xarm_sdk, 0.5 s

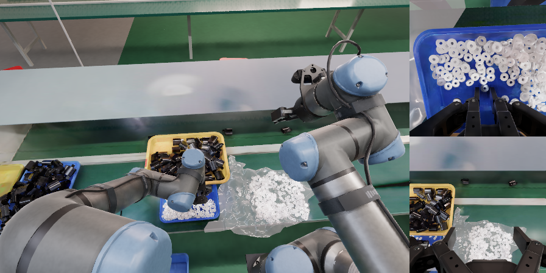R 372 -304 413, 49 2 -87, 3 -100 -1, 88. L 309 7 17, 0 0 -100, 1 100 0, 18. Camera -89 -11 908, 64 -3 -77, -6 -100 -1
right.set_servo_cartesian([372.5, -304.2, 412.6, -179.4, -29.4, 1.5])
right.set_gripper_position(850)
left.set_servo_cartesian([309.2, 6.7, 17.1, 179.8, 0.2, 179.7])
left.set_gripper_position(176)

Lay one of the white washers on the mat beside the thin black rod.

left.set_servo_cartesian([308.6, 6.9, 13.1, 179.7, 0.1, 179.6])
left.set_gripper_position(182)
